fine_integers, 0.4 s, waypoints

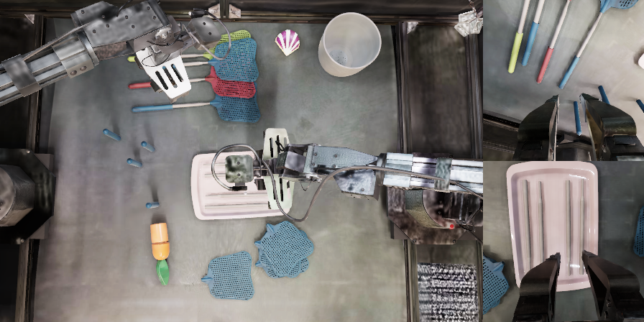R 53 -73 74, -1 34 -94, 100 5 1, 25. L 227 131 133, -9 13 -99, -85 -53 1, 25. Camera 0 -9 854, 10 -4 -99, 1 -100 4
5319,-7277,7444,-19802,-20908,-3523,2496,22676,13118,13252,-26825,14779,2153,2547

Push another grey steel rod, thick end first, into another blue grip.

5316,-7270,7461,-19815,-20887,-3528,2554,17179,12597,14965,-26030,10670,7920,2668
